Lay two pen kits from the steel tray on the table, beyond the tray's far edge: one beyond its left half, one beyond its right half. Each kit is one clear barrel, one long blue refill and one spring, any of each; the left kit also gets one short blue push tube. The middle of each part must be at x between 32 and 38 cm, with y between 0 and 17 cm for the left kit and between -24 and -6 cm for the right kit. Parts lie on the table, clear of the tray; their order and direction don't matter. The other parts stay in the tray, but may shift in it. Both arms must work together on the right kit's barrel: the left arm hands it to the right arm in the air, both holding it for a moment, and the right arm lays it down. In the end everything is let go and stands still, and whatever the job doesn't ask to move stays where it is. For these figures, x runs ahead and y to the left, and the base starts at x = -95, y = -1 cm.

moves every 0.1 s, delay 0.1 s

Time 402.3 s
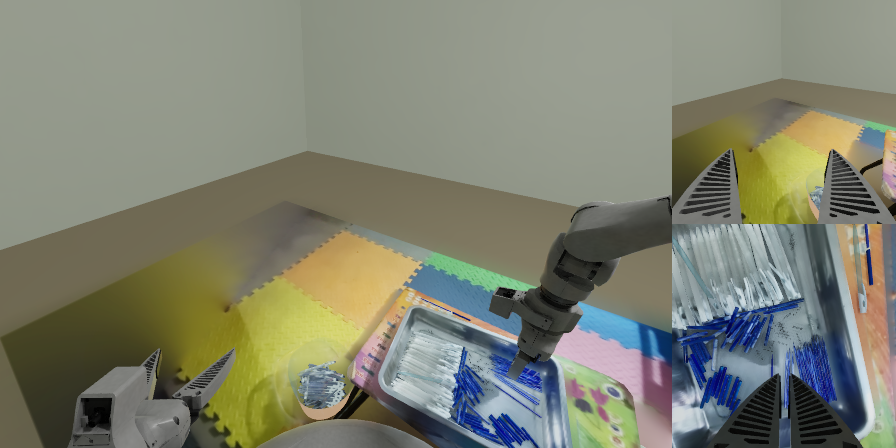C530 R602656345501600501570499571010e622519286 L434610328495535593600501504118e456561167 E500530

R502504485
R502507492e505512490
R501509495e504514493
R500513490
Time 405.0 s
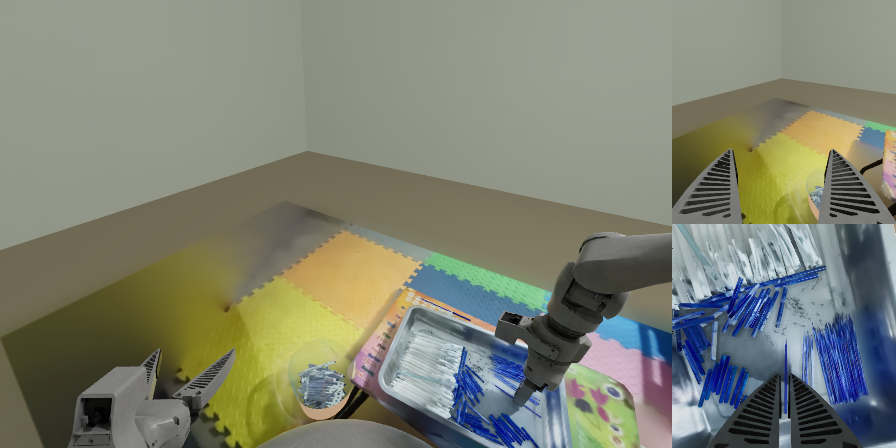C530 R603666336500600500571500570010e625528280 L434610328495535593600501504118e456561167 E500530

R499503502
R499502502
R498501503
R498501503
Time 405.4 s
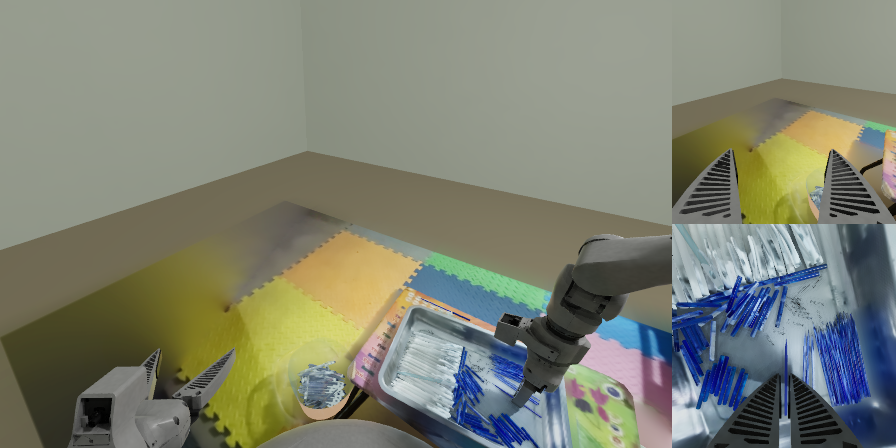C530 R603666336500600500571500570010e625528280 L434610328495535593600501504118e456561167 E500530

R499501502
R499501502
R499501502
R499501502
R499501502
R499501502
R499501502
R499501502
R499501502500501501495
R499501502500501501495
R498500501501500501495
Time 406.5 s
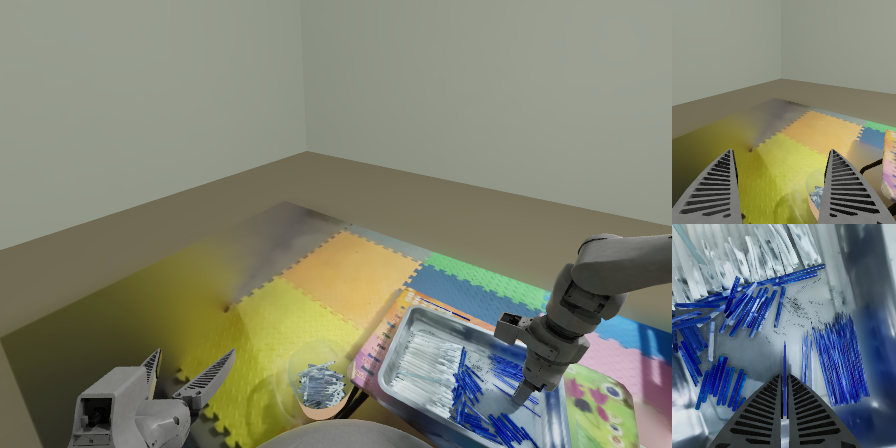C530 R604667337500600500572500570004e625528281 L434610328495535593600501504118e456561167 E500530

R498500501
hold
hold
R500496502500500500508
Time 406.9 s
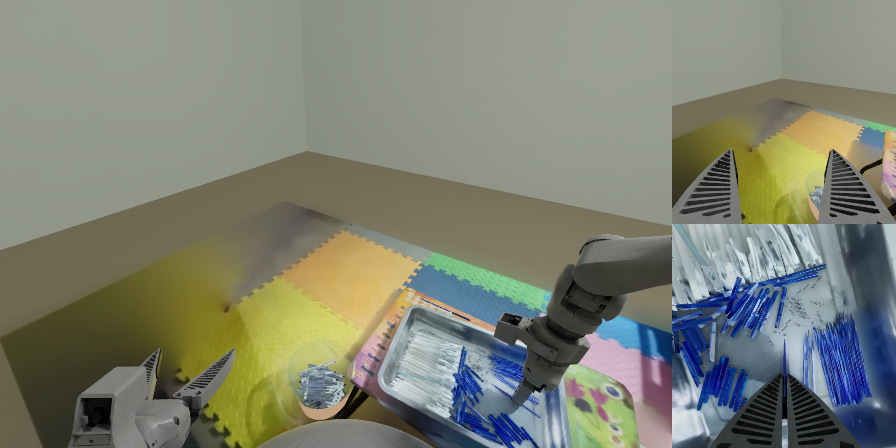C530 R603667337499600500572500570002e625528280 L434610328495535593600501504118e456561167 E500530

R500492502
R500481502
R500473501
R501480503
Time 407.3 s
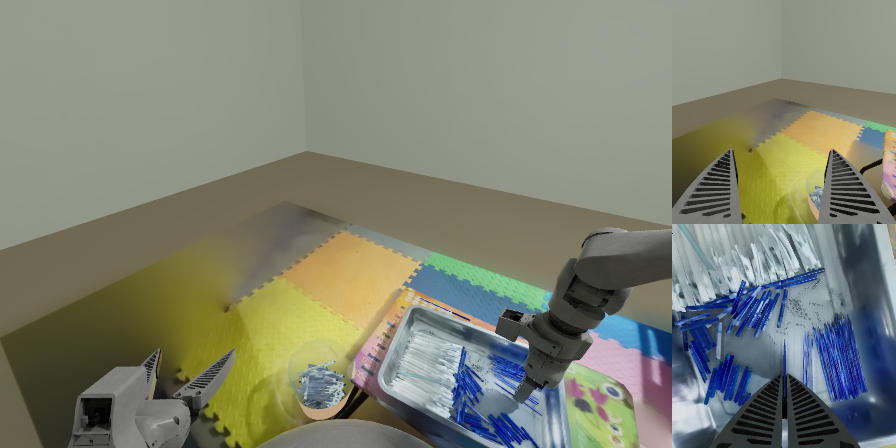C530 R603662336499600499572501569002e625527280 L434610328495535593600501504118e456561167 E500530

R501492504
R501499501
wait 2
R504497506501499500500
R507494512501498500500
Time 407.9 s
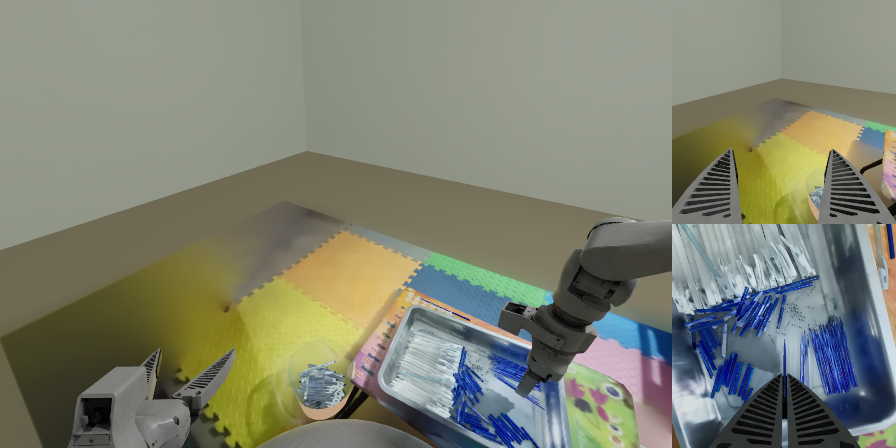C530 R603659337499600500572501570002e625525279 L434610328495535593600501504118e456561167 E500530

R511490524501496500500
R515488532500495499500
R514489529500495499500
R513491529501495500500
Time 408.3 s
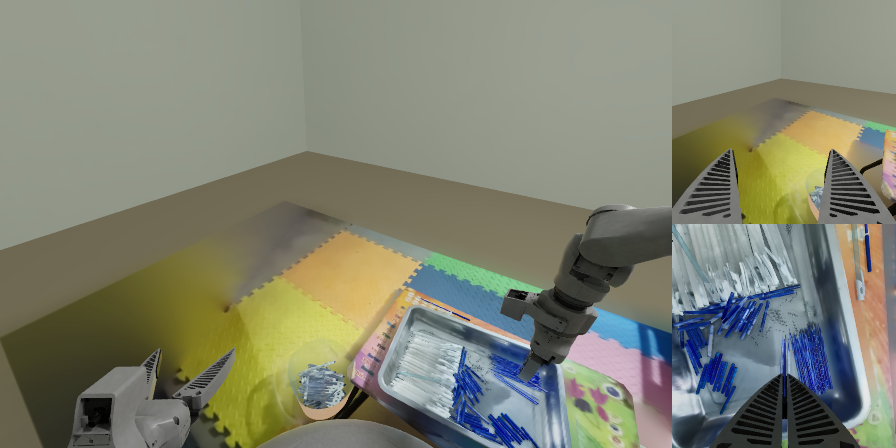C530 R608655345499600500568500573002e624523282 L434610328495535593600501504118e456561167 E500530

R514492531501495500500
R515493531501495500500
R515495533500495500500
R516497534500496500500
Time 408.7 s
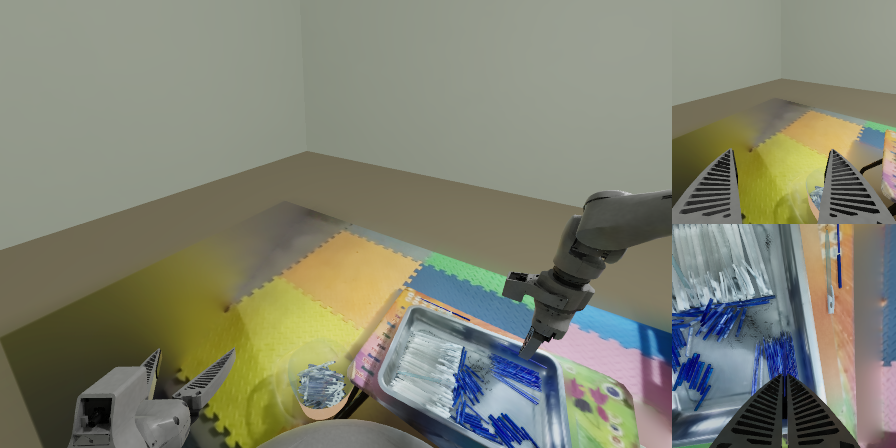C530 R614652357499600500563500577002e620522289 L434610328495535593600501504118e456561167 E500530

R515499532500497499500
R516502531500497499500
R516504533500496500500
R515505530500496500500
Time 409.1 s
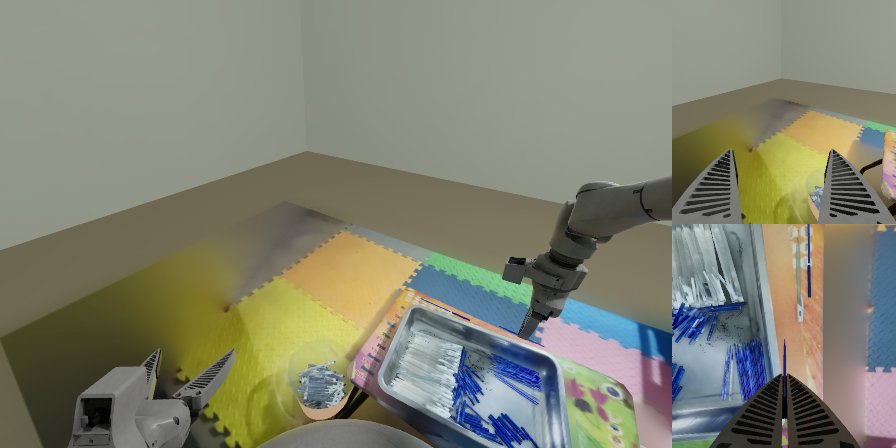C530 R620650370499600500560500580002e615526297 L434610328495535593600501504118e456561167 E500530

R511516522
R507524515
R504524509
R500521504
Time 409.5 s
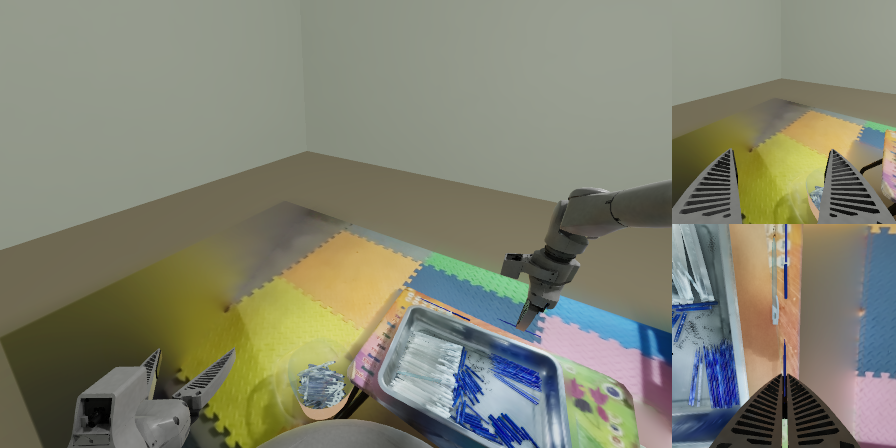C530 R626655378500600501558499581002e608535303 L434610328495535593600501504118e456561167 E500530

R497519501
R495516500
R495513501
R495511501
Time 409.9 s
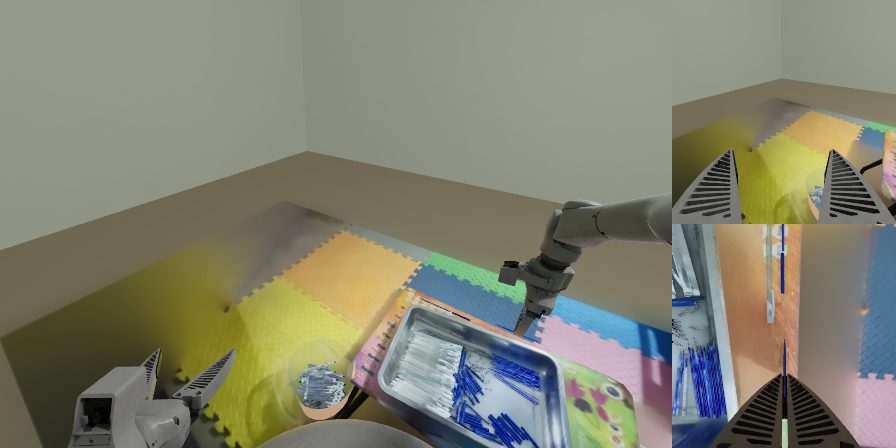C530 R626662379501600500558499581002e605542305 L434610328495535593600501504118e456561167 E500530

R495508500
R495507501
R495506502
R495506501
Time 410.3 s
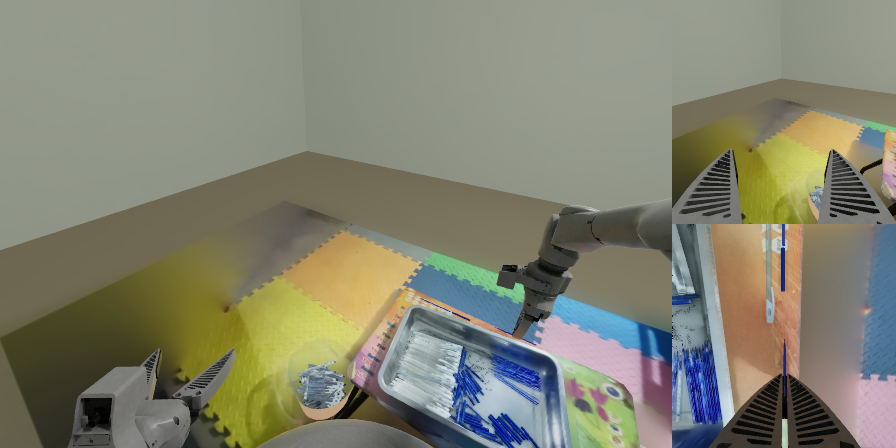C530 R626664379501600500558500581002e604545305 L434610328495535593600501504118e456561167 E500530

R495505501
R496504502
R496503503
R496503503
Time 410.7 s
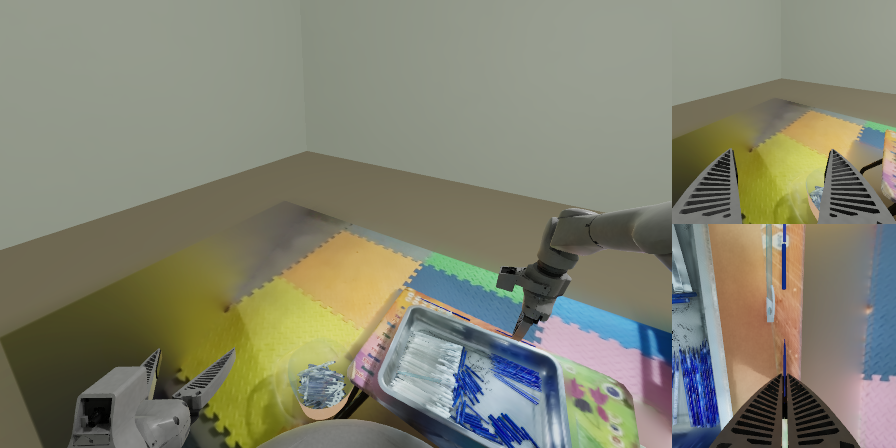C530 R626666379501600500558500581002e604546305 L434610328495535593600501504118e456561167 E500530

R495503502
R495502501501499501514
R495501502501499501508
R498499502
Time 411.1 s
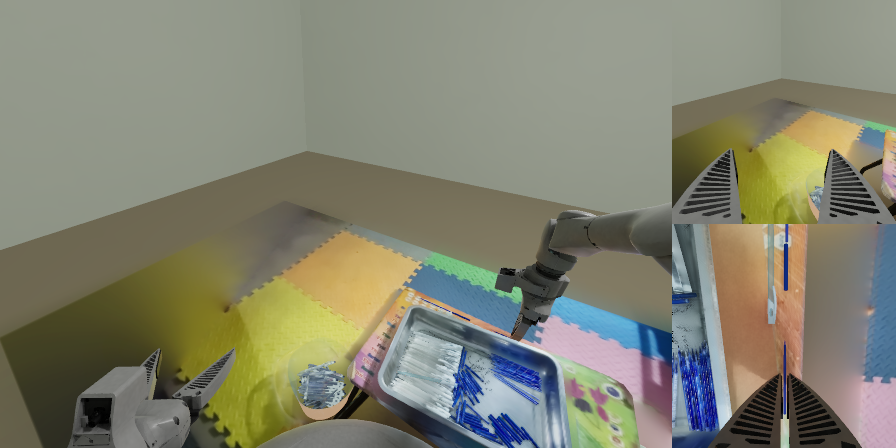C530 R625667378500600500557500582009e604547305 L434610328495535593600501504118e456561167 E500530

R499499502
R498500502
R498500501
hold
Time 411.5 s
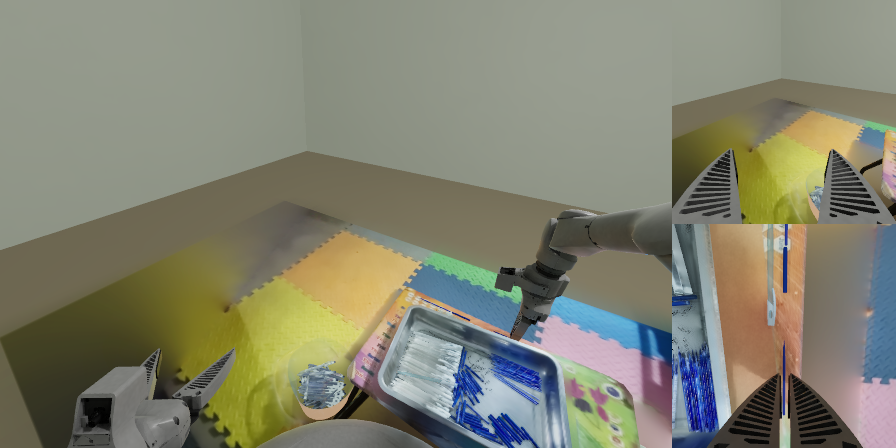C530 R625666379500600501557500582009e604546305 L434610328495535593600501504118e456561167 E500530

hold
hold
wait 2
R501493500
R501485500
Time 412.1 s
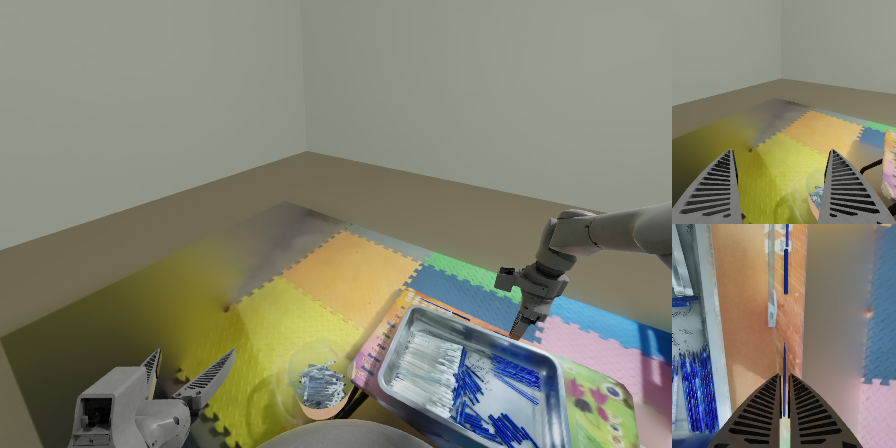C530 R625666379500600501557500582009e605545304 L434610328495535593600501504118e456561167 E500530

R497467497
R495454493
R487463487501498500500
R481480481501496500500
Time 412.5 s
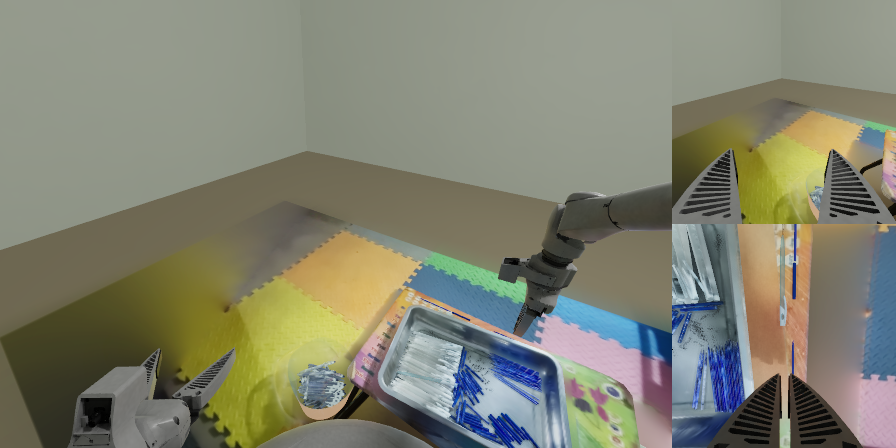C530 R622655376499600500557500582009e610533302 L434610328495535593600501504118e456561167 E500530

R477490475500494500500
R477494475501494500500
R477497475501495500500
R478499474500495500500
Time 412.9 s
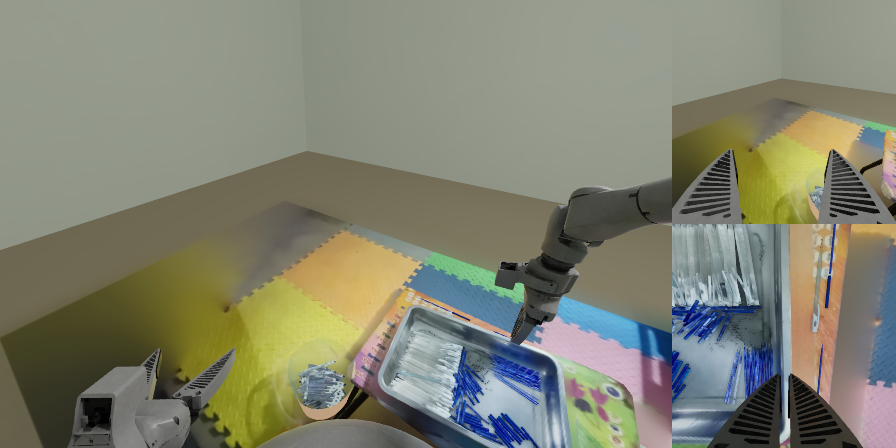C530 R613652365499600500551500586009e616523295 L434610328495535593600501504118e456561167 E500530

R487498485500497499500
R487501485501498499500
R482504478501497499500
R476506471500497500500
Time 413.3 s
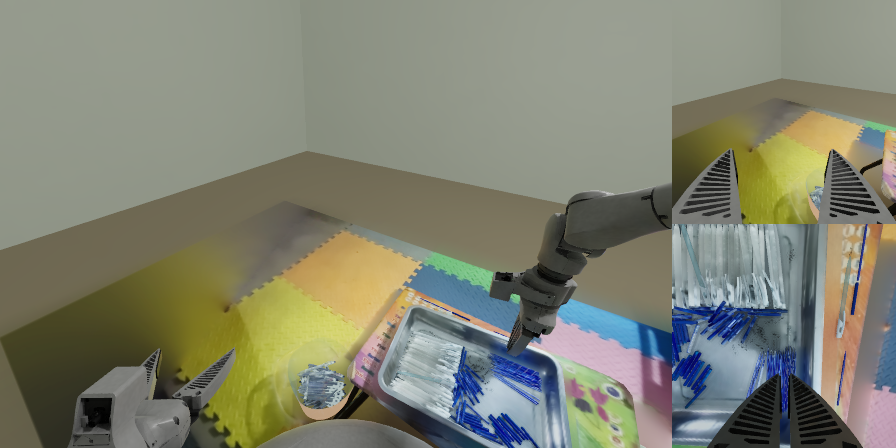C530 R607653357500600501548499588009e619520290 L434610328495535593600501504118e456561167 E500530

R484502484e506505490
R486504484500498501500e506508491
R486508480499497500500
R485509479499497500500
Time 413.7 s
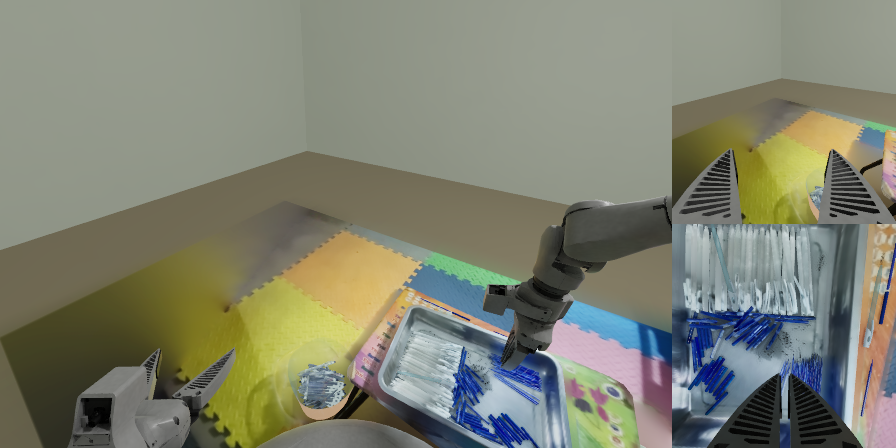C530 R599655349499600501545500589009e622521286 L434610328495535593600501504118e456561167 E500530

R488506485
R491504488
R495506493500499500500
R497509496
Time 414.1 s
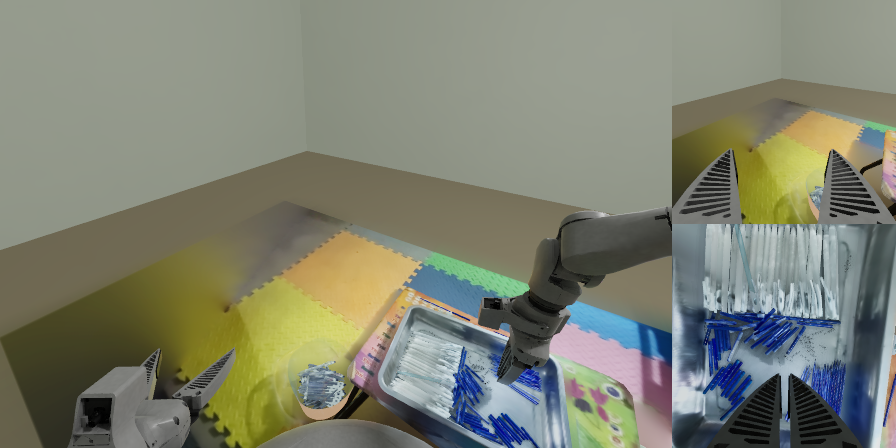C530 R595657344499600501543500590009e622522285 L434610328495535593600501504118e456561167 E500530

R498511496e501510500
R497509497e501510500
R500508497
R500507498
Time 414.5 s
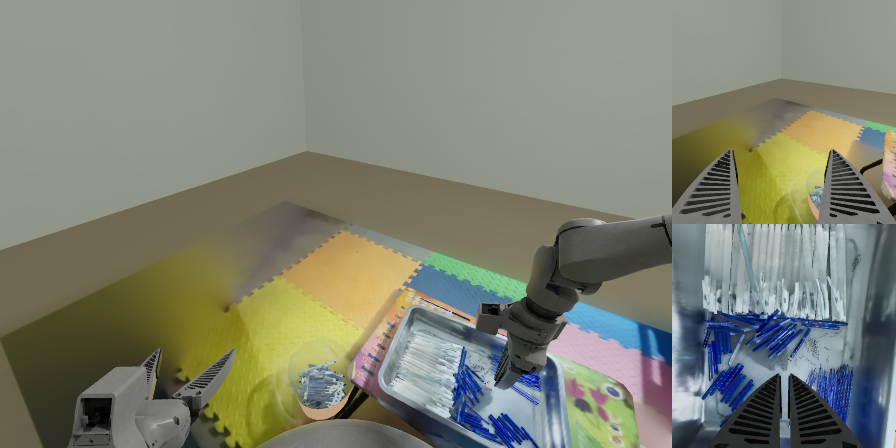C530 R594660342498600500543500590009e623524285 L434610328495535593600501504118e456561167 E500530

R500506499
R499506499
R499505500
R499503500
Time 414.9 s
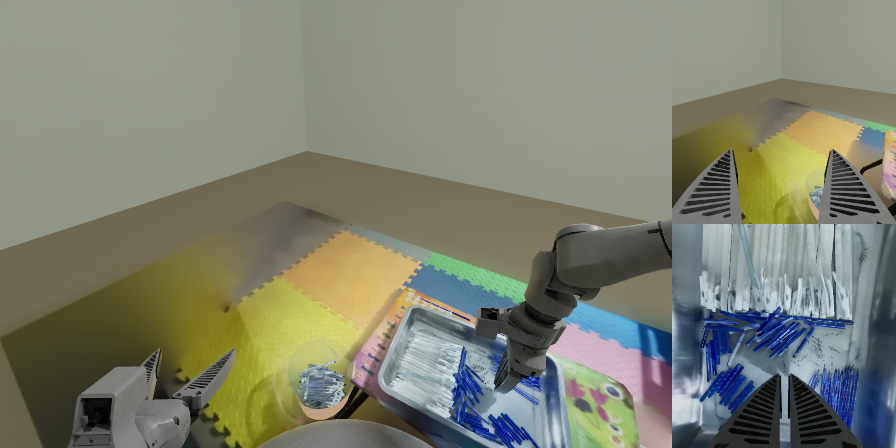C530 R594662342499600500543500590009e623525285 L434610328495535593600501504118e456561167 E500530

R499502501
R499501502
R499500502
R498500502
R498500502
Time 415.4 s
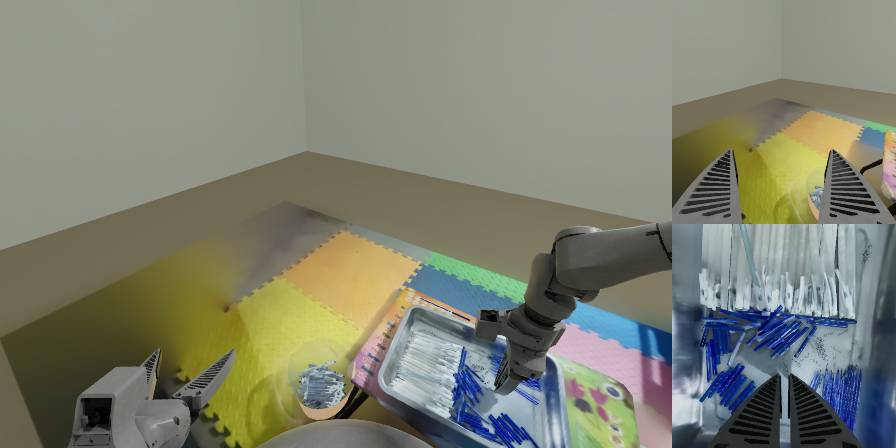C530 R594663341499600500543500590009e623526285 L434610328495535593600501504118e456561167 E500530

hold
hold
hold
R498503501
R497505502500501500500
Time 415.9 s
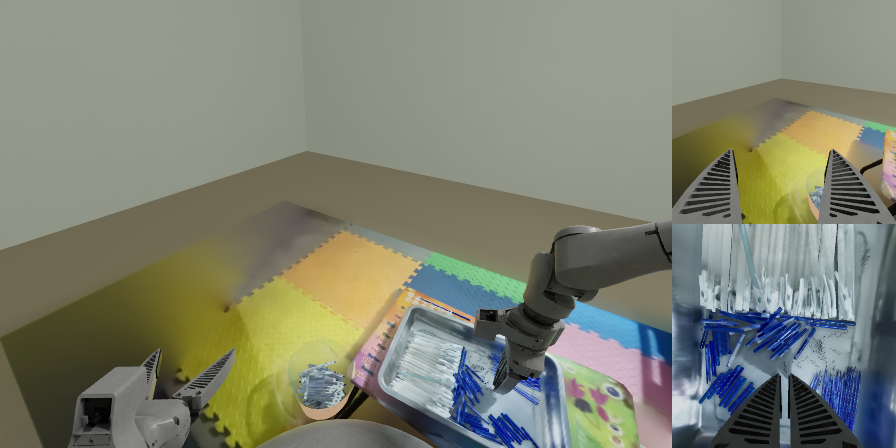C530 R593663342499600500542500591009e622526285 L434610328495535593600501504118e456561167 E500530

R497504500
R498504499
R498504500500501499500
R499504500
